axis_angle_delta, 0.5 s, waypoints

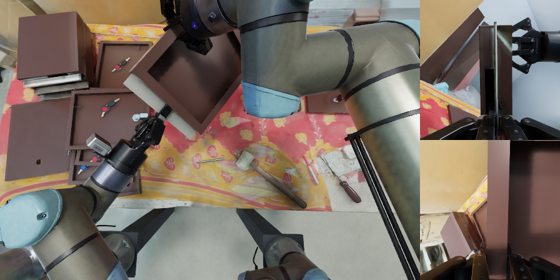R 642 56 396, 40 57 -72, -41 -59 -69, 23. L 474 83 325, 83 -56 -2, -38 -58 72, 5. Camera 325 -34 730, 19 0 -98, 2 -100 0

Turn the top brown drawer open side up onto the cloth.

right position: 0.4 0.4 -2.5; rotation: -0.82 0.58 0.00 17.8; gripper: 0.0
left position: -0.6 -0.9 0.0; rotation: -0.80 0.60 0.02 17.9; gripper: 0.0
